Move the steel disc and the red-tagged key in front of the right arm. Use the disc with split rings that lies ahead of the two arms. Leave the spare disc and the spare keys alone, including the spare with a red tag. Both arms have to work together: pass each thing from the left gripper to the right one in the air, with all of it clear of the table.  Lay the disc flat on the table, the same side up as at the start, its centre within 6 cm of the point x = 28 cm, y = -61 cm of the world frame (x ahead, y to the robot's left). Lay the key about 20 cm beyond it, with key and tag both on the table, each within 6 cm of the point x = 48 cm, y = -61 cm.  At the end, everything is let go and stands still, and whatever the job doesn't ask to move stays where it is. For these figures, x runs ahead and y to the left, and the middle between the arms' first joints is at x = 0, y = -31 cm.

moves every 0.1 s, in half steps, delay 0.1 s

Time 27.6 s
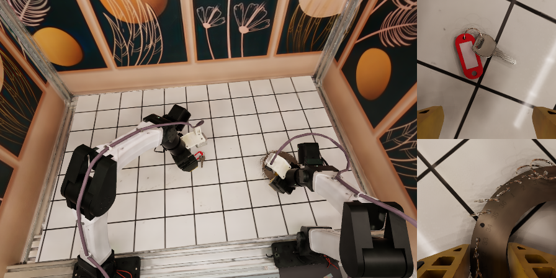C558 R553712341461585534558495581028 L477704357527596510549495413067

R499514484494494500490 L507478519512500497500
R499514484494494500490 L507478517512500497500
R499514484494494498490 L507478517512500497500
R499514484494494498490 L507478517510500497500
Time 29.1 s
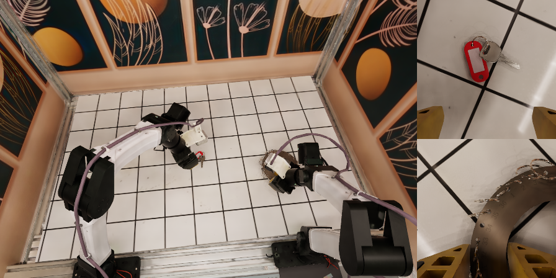C558 R553713341460585534557494582028 L478702359528595514549498413067

R501512484494498498490 L504494504
R501512484494498498490 L504494504
R501510486 L504494504
R501508488 L504494504
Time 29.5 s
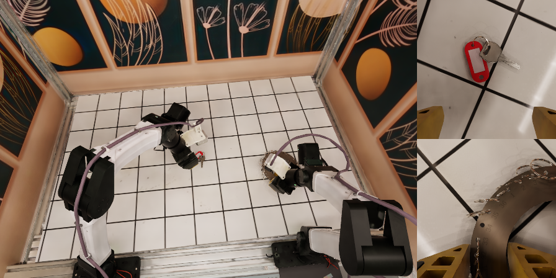C558 R553713341460585534556494582028 L478702359528595514549499413067

R503508488 L504494504
R503508488 L504494504
R503508488 L504494504
R501508488494500500526 L507508513502500498475
R501508488494500500526 L511524519502502498475
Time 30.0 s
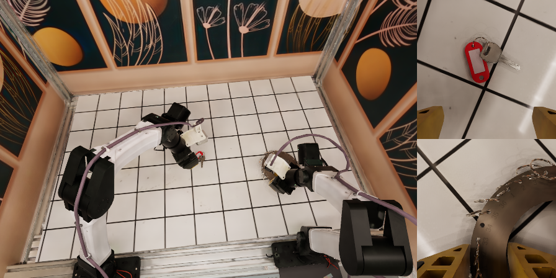C558 R553713341460585534556494583029 L478702359528595515549499413061

R501508488494500500523 L512544523500502500487
L514564523
R502476500 L509578517494502504500
R504456500 L504586506492504503500
